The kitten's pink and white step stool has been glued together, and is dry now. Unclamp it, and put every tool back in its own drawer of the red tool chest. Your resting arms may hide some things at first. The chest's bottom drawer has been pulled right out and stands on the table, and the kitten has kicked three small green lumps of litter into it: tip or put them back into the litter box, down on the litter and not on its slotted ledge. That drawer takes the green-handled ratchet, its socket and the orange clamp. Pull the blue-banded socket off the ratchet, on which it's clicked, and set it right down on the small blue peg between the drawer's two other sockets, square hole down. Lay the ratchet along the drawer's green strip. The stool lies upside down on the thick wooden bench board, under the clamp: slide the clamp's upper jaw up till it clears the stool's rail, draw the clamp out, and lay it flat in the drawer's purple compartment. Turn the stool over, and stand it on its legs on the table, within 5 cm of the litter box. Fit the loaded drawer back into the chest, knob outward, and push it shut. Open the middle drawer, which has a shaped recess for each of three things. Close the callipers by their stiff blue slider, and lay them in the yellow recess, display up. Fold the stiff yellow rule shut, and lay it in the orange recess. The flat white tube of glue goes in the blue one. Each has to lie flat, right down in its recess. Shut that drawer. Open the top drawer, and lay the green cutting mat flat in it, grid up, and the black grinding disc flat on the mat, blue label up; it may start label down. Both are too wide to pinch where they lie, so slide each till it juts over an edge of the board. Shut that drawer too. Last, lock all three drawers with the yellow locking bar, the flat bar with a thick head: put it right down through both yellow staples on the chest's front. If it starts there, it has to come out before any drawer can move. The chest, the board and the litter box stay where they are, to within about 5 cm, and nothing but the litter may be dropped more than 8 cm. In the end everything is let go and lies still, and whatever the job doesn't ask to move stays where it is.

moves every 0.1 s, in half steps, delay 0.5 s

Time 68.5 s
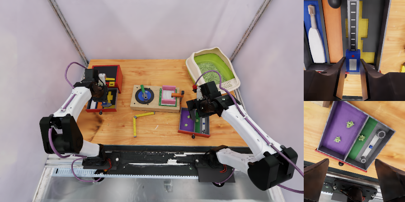C559 R556680335489592536596500529086 L421687363497590544600502503026

hold
L502514498494500501490
L504526499490500502490
L506536501488500502490
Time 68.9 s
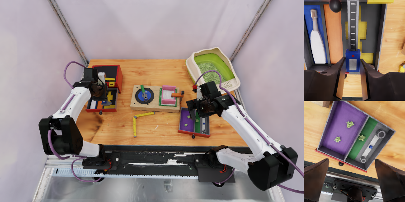C559 R556680335489592536596500529086 L421686363497589545600501503026

L508544500486500503490
L508544499486500503490
L508532499490500502490
L508530499490500502490
L510532498490500502490
L510538498488500502490
L512538498488500502490
L512532498490498502490
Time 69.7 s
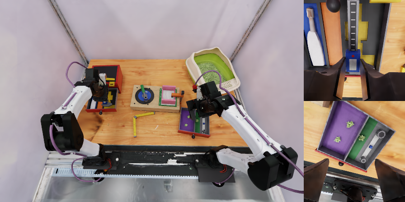C559 R556680335489592536596500529086 L421690364497591541600501503026

L509526496492498501490
L507520497494498503490
L505520495494498503490
L507520495493498503490
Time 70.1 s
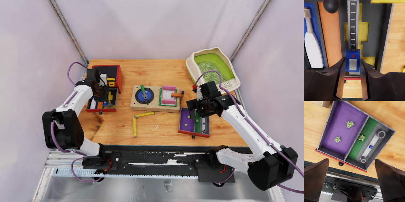C559 R556680335489592536596500529086 L422692364498592539600501503026

L507520493493500503490
L505520493493500503490
L501514494
L497508494
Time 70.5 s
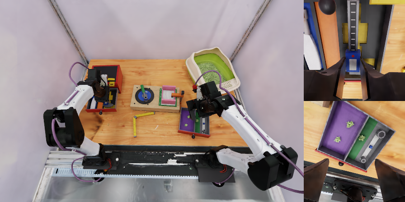C559 R556680335489592536596500529086 L422693364498592539600501503026

L499504494
L499504494
L501504494
L501504494
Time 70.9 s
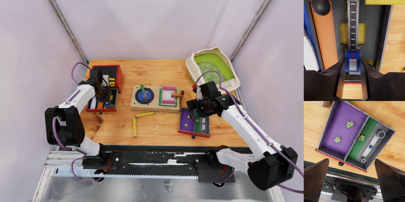C559 R556680335489592536596500529086 L423695364497593537600502503026

L501504494
L501504494
L501504494
L501504494
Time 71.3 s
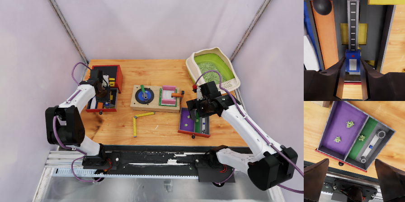C559 R556680335489592536596500529086 L423695364496593537600503504026

L501504496
L501502496
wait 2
L499506496
L499510496496500499490
L499512496
L500512500496500499490
L500510500496500499514
L500506500498500498511
L500504502498500498510
hold
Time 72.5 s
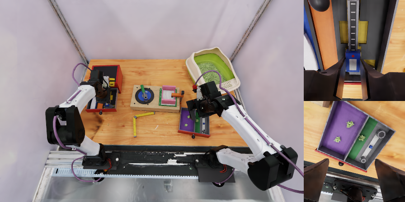C559 R556680335489592536596500529086 L423696363496593535600503503026

hold
hold
L500472502
L500442502
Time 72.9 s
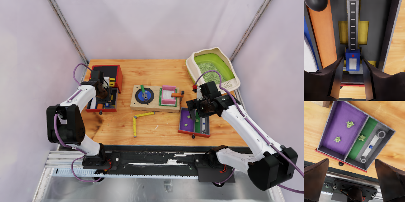C559 R556680335489592536596500529086 L423697363496594534600503503037

L525428481496498499500
L552424462495498497500
L574446437491496496500
L580456428489494494500
L569470434491490496500
L562482438491488498500
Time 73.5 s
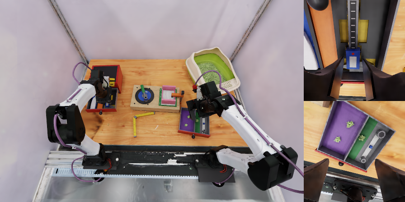C559 R556680335489592536596500529086 L423693364496594533600503503037

L570506430492486500500
L582528418490486502500
L574540419490486502500
L559536434494484503500
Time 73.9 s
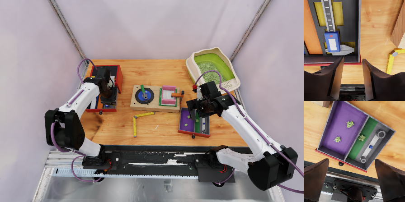C559 R556680335489592536596500529086 L436688355500596527600500501037

L553528447499482504500
L560526450503482504500
L568522449503484504500
L566522449503484504500
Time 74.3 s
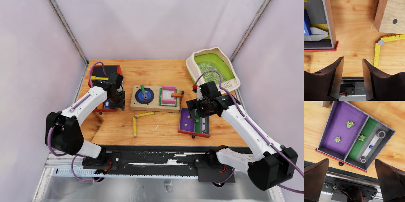C559 R556680335489592536596500529086 L450692343500598520600500500037

L539516470503484504500
L514512487503484506500
L494508501503486506500
L487504505503490506500
